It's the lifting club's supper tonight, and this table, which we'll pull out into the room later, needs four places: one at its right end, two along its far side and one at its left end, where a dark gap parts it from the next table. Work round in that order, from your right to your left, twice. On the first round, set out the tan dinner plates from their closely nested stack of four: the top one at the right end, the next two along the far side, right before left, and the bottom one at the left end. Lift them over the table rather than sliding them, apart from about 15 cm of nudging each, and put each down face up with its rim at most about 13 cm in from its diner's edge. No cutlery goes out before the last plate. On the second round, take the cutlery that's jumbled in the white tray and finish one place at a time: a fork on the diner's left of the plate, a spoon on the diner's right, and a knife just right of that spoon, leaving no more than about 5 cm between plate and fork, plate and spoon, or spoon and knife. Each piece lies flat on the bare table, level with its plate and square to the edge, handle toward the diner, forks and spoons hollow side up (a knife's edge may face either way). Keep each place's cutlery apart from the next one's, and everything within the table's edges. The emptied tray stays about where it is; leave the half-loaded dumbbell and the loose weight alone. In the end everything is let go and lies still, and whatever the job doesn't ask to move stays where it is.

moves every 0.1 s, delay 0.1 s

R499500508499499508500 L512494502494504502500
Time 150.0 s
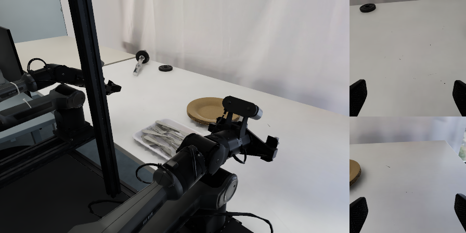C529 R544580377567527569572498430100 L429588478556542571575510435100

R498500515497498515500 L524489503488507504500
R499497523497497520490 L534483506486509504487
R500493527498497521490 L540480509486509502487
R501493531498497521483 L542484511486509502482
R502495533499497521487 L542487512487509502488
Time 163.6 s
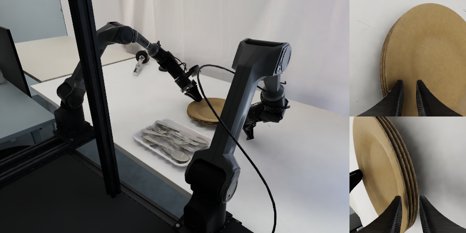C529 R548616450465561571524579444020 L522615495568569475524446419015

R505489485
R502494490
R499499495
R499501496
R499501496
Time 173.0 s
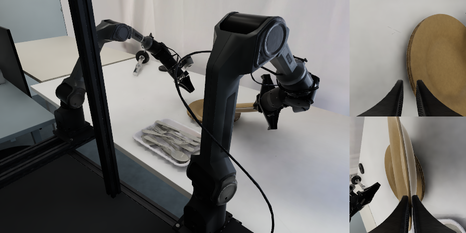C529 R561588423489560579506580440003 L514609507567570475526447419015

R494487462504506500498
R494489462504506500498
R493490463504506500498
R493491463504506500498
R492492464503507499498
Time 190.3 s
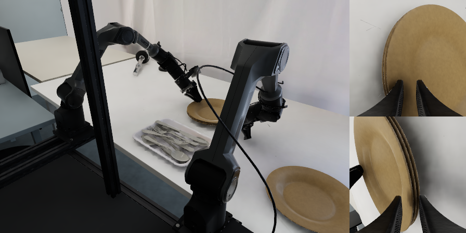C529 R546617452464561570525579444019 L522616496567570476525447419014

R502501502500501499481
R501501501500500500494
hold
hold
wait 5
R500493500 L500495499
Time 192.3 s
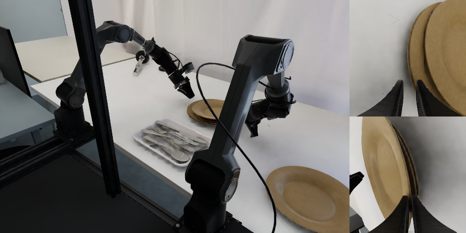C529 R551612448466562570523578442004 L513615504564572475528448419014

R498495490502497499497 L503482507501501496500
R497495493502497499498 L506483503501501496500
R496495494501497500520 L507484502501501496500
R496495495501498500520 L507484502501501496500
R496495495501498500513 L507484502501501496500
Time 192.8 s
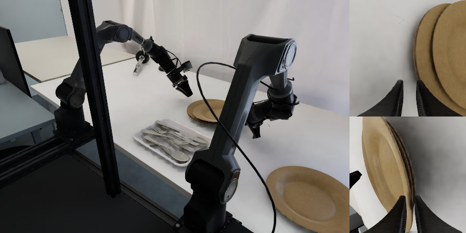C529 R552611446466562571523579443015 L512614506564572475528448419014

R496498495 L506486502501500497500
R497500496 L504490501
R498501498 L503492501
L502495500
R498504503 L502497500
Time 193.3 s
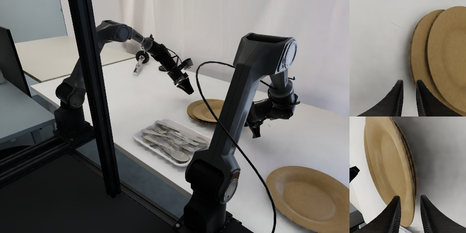C529 R551610445465561571524579444022 L513611507566571476526448419014

R497506505
R497508506
R498507506
R499508507
R499509508
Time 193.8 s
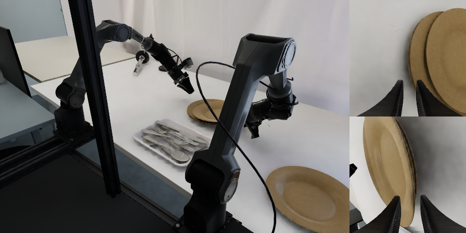C529 R549611445463561570526579445022 L513610507566571476526448419014

R500510509
R501510509
R502507508
R503504507
R504502506500502499478
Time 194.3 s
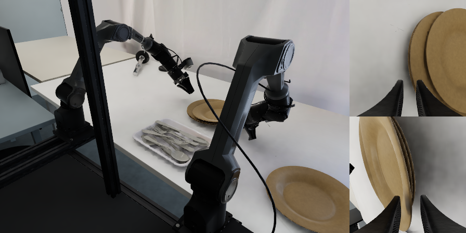C529 R548613447463561570525579444022 L513610507566571476526448419014

R505502505500502499478
R505503505500502499492
R505504504499502499494
R505503504499502499494
R505504503499502499494
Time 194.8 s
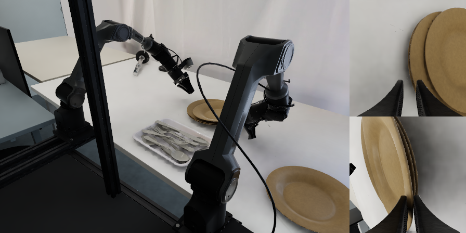C529 R548613448463560570526580445007 L513610507566571476526448419015

R504504501
R503504500
R502503499
R502503499
R502503499
R502503499
R502503499
R502503499
R501478500
R501454500
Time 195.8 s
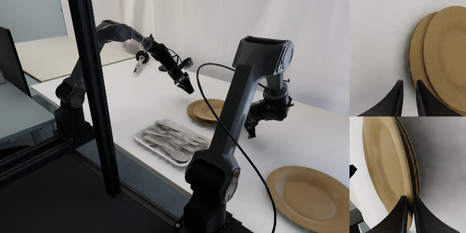C529 R548613448463560571525580445007 L513610507566571476526448419015

R514437498503504502494
R524428496508505503494
R530441494510506504495
R532456493510505504500
R531470492508504503500
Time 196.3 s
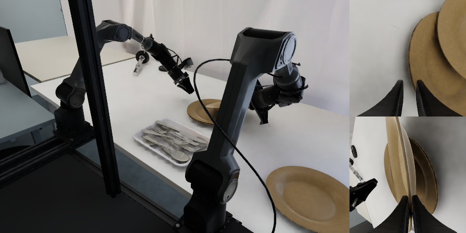C529 R560597447473560575518580443004 L513610507566571476526448419015

R528474494508502503500
R527480494507502502497
R527483494507502502497
R528485494506502501497
R529486495506502501497
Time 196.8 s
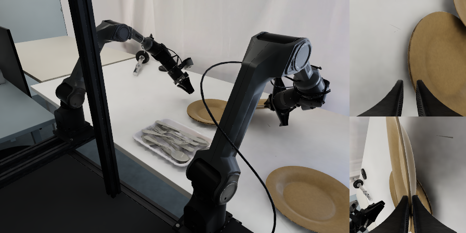C529 R578596443484558580509582443004 L513610507566571476526448419015

R529486495506502501497
R529487494506503500497
R529488494506503500497
R531488494506503500497
R532488494506504500497
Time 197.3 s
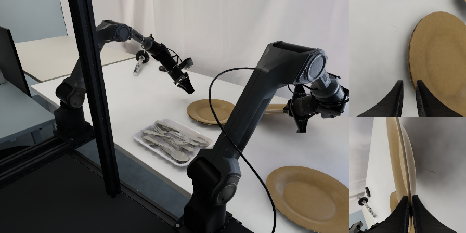C529 R595600439493557582501582443004 L513610507566571476526448419015

R533487494506504499497
R532487494506504499497
R532487494506505499497
R533487494506505499497
R533487494507505498497
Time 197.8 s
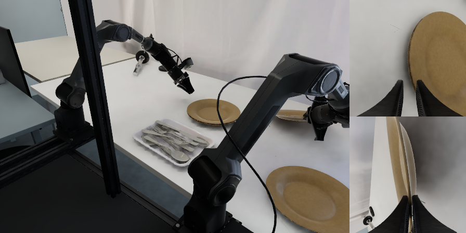C529 R612604435504557582493582443004 L513610507566571476526448419015

R526493496507503498497
R519500498506501498497
R507505500501498499497
R499511499496497499497
R495514497492496501497
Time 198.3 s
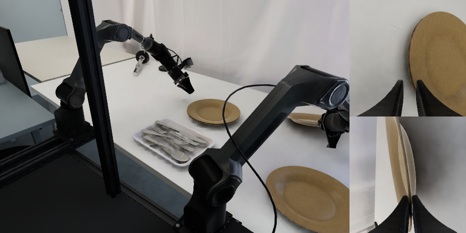C529 R623608432512555583489584446004 L513610507566571476526448419015

R493515497492496501497
R492520496490496502497
R492525494488497502497
R491527493487497503497
R490530493486497503497
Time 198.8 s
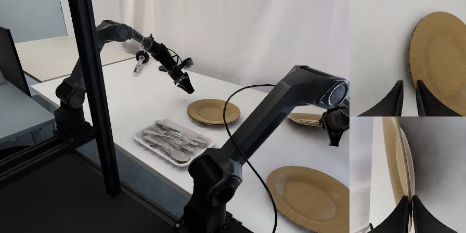C529 R624608432511560579490580441004 L513610507566571476526448419015

R490531493487497503496
R489532492487497504496
R489530493490497504514
R488529493492496504508
R487523496494495503516
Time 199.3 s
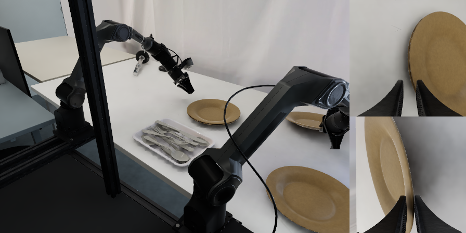C529 R624615429512570571487572432012 L513610507566571476526448419015

R487504502499494502511
R489491505501494501506
R488490505502494501500
R488490506502494501500
R488490506501494500500
R489491505501495501500
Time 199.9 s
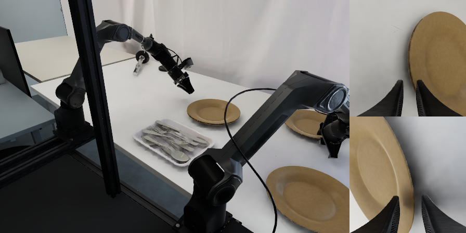C529 R624621428510573568486569429025 L513610507566571476526448419015

R492492503501496501500
R494496501
R497498500
hold
hold
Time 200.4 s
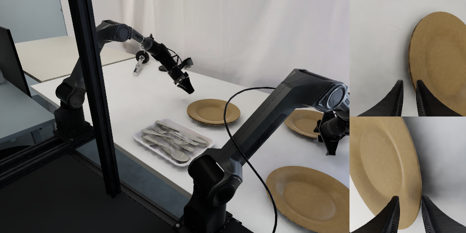C529 R621619429507572569488569429025 L513610507566571476526448419015

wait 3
R499499490 L495501494494496501500
R498498480 L490502487489491502500
R492489474500497498500 L485504482485487503500
R487480473500495497500 L483507481483485503500
R478480489500489494500 L483507483482485503500
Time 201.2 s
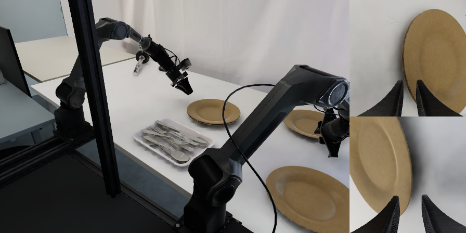C529 R618617424506573569491569428025 L511610502567569474534440427015

R472484505500485492500 L483507484482485503500
R469491516499482491500 L484507485482485503506
R467496523498481492500 L484507485482485503506
R467499526498482492496 L485508484482485503500
R468500526499482491500 L486508484482485503500
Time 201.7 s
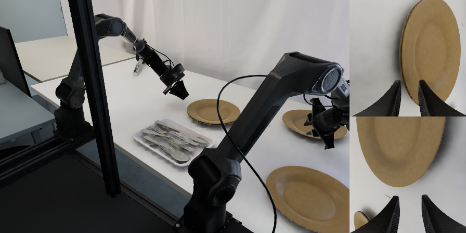C529 R608610427499572569515568429024 L505611495570565472549427452020

R469501526499483491500 L489510485483485503500
R470501526499483491500 L493511485483485503500
R471502526499484491500 L495509491488489502500
R471502525499484490500 L497506494493494502500
R472503525500484490494 L498504496497498501500
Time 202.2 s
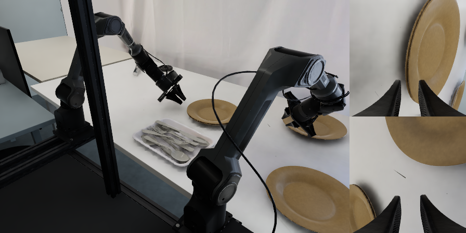C529 R593609439490573567541565436022 L503614490574562473558421478020

R472503525500484490494 L497504496
R473503525500485489500 L497504496
R474503525500485489500 L497504496
R474503525500485489500 L497503497
R474502525501485489500 L498502498
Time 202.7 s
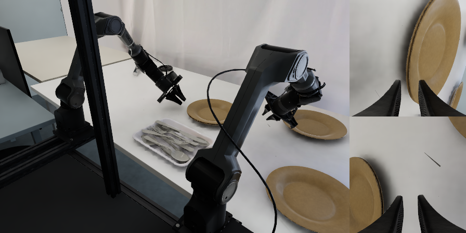C529 R579609450481575564563559449016 L502614489574562473559421481020

R475501526502486488500 L499501499
R475502526502486488500
R475503526502486488500
R476503526502486489500
R486504518502491492500
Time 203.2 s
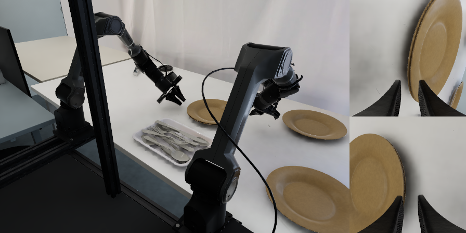C529 R565609459477576560580550468016 L502615489574562473559422481020

R489508515501494494500
R491511514501496494500
R490511514501496495500
R493510512501497496500
R497511509500499497500
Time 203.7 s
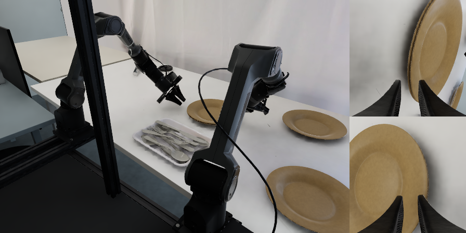C529 R556611465475577559587545478016 L502615489574562473559422481020

R501512507
R503513507
R503513506
R503513505
R504513504
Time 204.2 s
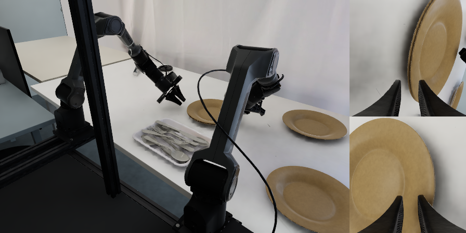C529 R555614466475578558588543480016 L502615489574562473559422481020

R504514503
R504513502
R504511501
R503509501
R503508501
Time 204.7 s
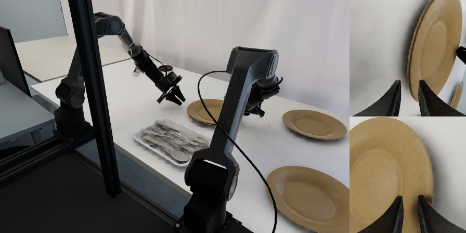C529 R555616467476577559589542481016 L502615489574562473559422481020

R503508501
R503508501
R503506501
R502504500
R502504500
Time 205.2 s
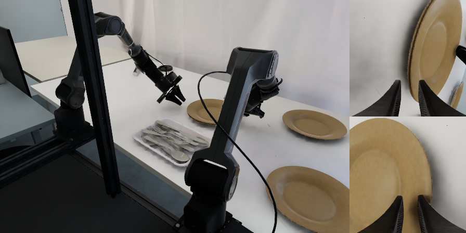C529 R555617467476577559588543480016 L502615489574562473559422481020

R502504499
R502503499
R502503499
R501503499
R501502499
R501502499
R501502499 L506503499
R501502499 L510506498
R501502499 L513508498
L510508500
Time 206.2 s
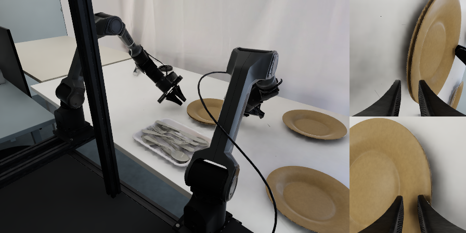C529 R555617468477577559588543479016 L503615488574562472558421480020

L509508501
L509507502
L510507502
L508507502
L508507501
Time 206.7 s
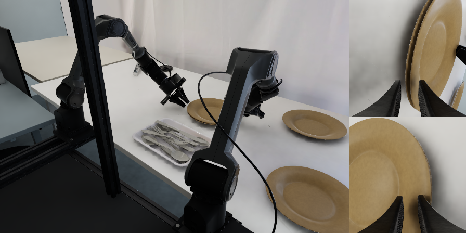C529 R555617468477577559588543479016 L507617487574562472558421479020

L509507501
L507506502
L505505502
L503504502
L502504503
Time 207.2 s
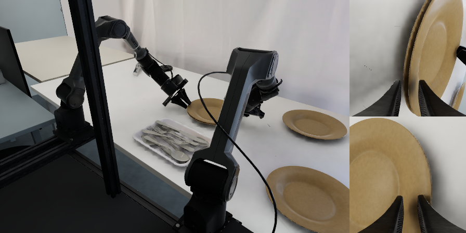C529 R555617468477577559588543479016 L508618486573562472558421479020

L502504503
L502504503
L502503502500499501481
L502502501500499501481
L501501500500499500493
R499502500 L500501501499499500494
R499502499 L500501501499499500494
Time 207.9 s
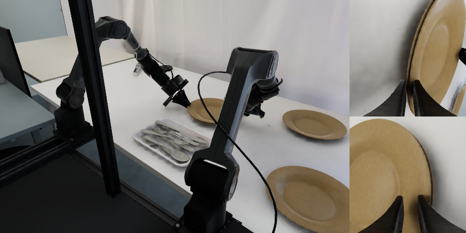C529 R555617468477577560588543479016 L509618487574562473558422479008

R499502499
R499502499 L500501500500500500495
hold
hold
L500500500500500500508
L500500500500500500508
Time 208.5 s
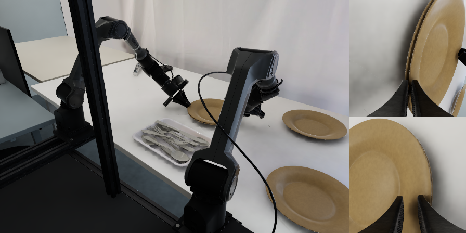C529 R556617468477577560588543479016 L509618487574562473558422479004

L500500500500500500506
hold
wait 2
L500499499500501500510
L500499499500501500510
L493498502500501500505
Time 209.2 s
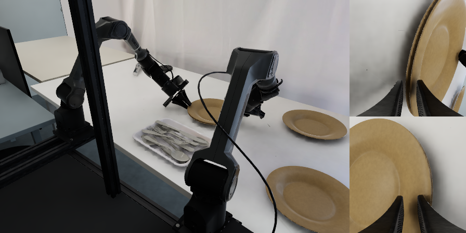C529 R556617468477577560588543478016 L509619487574562473559422481017

L487499504
L486499504
L482492504
L480484504
L484485502
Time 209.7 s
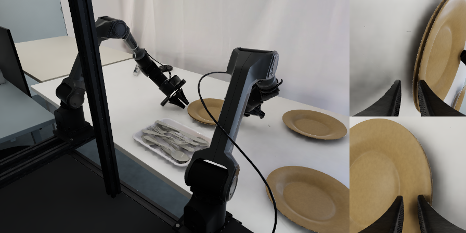C529 R556617468477577560588543478016 L505618489573562473559422481020

L490490501
L494495498
L496497497
L496497497
L496497498
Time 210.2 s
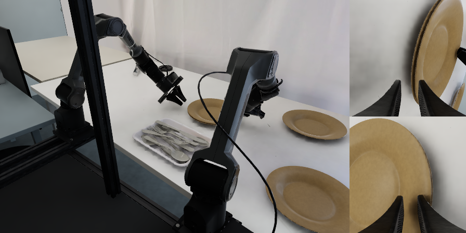C529 R556617468477577560588543478016 L503616490573562473559422480020

L497497498
L498498499
hold
hold
hold
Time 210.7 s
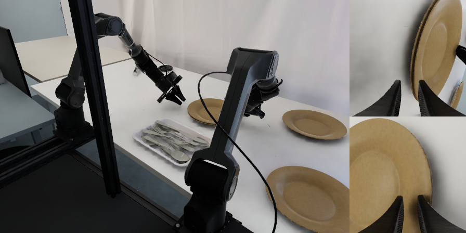C529 R556617468477577560588543478016 L502615490573562472559421480020

hold
L506503498
L511505497
L514507496
L513506498
L512508499
L512508500
L512508501
